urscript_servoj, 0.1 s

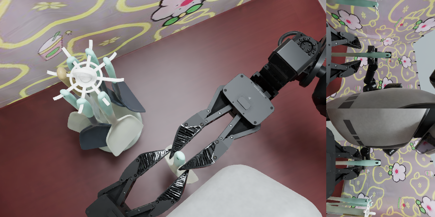R joints 7 -48 4 -136 -48 16 71, 216 -32 383, -28 96 0, 96 28 1, 19. L joints 42 16 -6 -144 15 0 -56, 216 -25 347, 28 -94 19, -96 -28 0, 40. Camera 175 15 1017, 19 -9 -98, -42 -91 0
servoj([0.1277, -0.8368, 0.0661, -2.3743, -0.8450, 0.2787, 1.2321]) # right
rq_move(203) # right
servoj([0.7409, 0.2879, -0.1070, -2.5073, 0.2606, -0.0087, -0.9763]) # left
rq_move(145) # left

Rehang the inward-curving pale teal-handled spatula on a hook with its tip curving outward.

servoj([0.1354, -0.8464, 0.0409, -2.3547, -0.8586, 0.2675, 1.2585]) # right
rq_move(255) # right
servoj([0.7414, 0.2900, -0.1085, -2.5074, 0.2558, -0.0074, -0.9772]) # left
rq_move(140) # left
